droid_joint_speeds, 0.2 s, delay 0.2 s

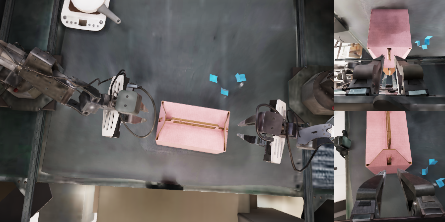R joints 51 -22 48 -53 48 89, -145 -179 173, 9 71 -70, 99 -13 0, 19. L joints -24 -13 38 36 25 -47, -122 82 180, -8 -72 -69, 100 -10 -1, 17. Camera -259 20 928, 20 0 -98, 6 -100 1

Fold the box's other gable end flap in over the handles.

[0.08, -0.06, 0.05, -0.04, 0.04, 0.09, 0.73, 0.00, 0.00, 0.00, 0.00, 0.00, 0.00, 0.74]
